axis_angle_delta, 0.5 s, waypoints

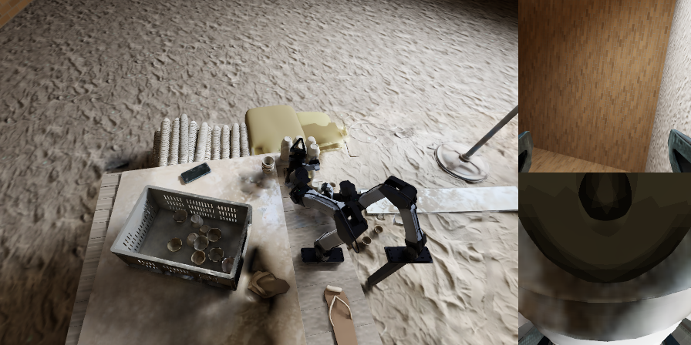R 316 192 3, 25 87 -42, 95 -31 -8, 69. L 365 328 375, 93 -28 24, 22 -13 -97, 98. Camera -426 542 1255, 59 -2 -81, -2 -100 2

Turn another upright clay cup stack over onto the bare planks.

right position: 1.4 0.7 -0.3; rotation: 0.27 -0.86 -0.43 5.2; gripper: 6.6
left position: 2.5 5.3 -6.6; rotation: -0.86 0.46 0.24 27.6; gripper: 9.8
